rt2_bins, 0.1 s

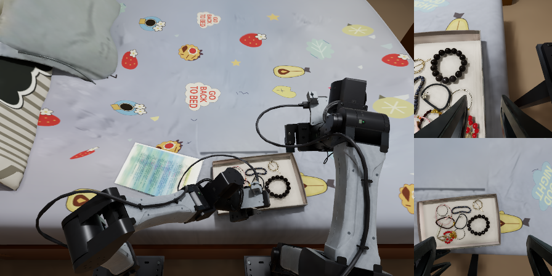R 276 -270 314, 47 0 -88, 3 -100 1, 98. L 168 -162 114, 9 -80 -59, -100 -5 -8, 38. Camera -83 -9 869, 55 0 -84, 0 -100 0

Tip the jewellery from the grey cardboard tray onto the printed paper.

0 128 128 128 128 128 128 0 128 123 120 128 127 128 155
